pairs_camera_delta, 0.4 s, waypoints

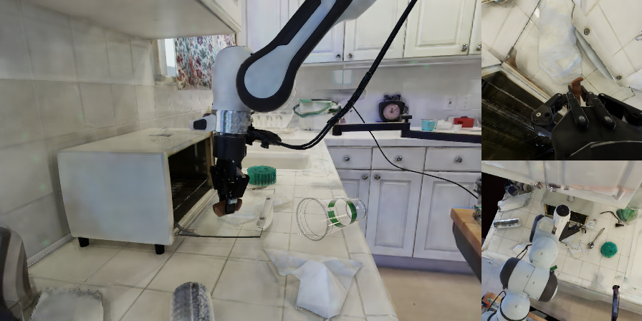R -32 106 654, -5 98 17, 55 17 -82, 26. Camera 301, -3 -97 -23

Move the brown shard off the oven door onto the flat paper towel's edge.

position x=+15 y=-39 z=-8 rotation rx=+0.4 ry=-0.2 rz=+0.3 grip=-26
